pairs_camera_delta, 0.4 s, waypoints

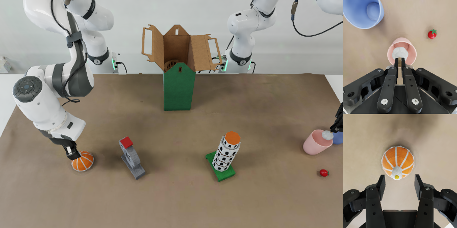R -350 133 833, -1 57 82, 48 72 -50, 51. L 606 55 853, -3 57 82, -28 79 -55, 9. Camera 878, 2 -58 -81

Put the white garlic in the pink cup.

R: position x=+0 y=+0 z=+0 rotation rx=+0.0 ry=-0.1 rz=+0.1 grip=-1 | L: position x=-2 y=+24 z=+28 rotation rx=-0.5 ry=+0.0 rz=-0.1 grip=-9
